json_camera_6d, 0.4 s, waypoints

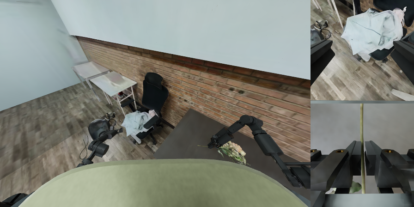R 467 362 739, -32 77 55, 22 -51 83, 5. L -384 257 885, 2 -2 100, 100 -3 -2, 78. Base. Camera 932, -2 -73 -69
{"right": {"position": [0.467, 0.362, 0.739], "rotation": [-0.921, -0.389, 0.009, 0.222, -0.508, 0.832], "gripper": 0.005}, "left": {"position": [-0.384, 0.257, 0.885], "rotation": [-0.032, -0.999, -0.016, 0.999, -0.031, -0.024], "gripper": 0.078}, "base": [0.000, 0.000, 0.000]}

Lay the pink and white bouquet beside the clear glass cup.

{"right": {"position": [0.433, 0.397, 0.729], "rotation": [-0.948, -0.086, -0.307, -0.224, -0.505, 0.834], "gripper": 0.000}, "left": {"position": [-0.384, 0.257, 0.885], "rotation": [-0.032, -0.999, -0.016, 0.999, -0.031, -0.024], "gripper": 0.078}, "base": [0.000, 0.000, 0.000]}
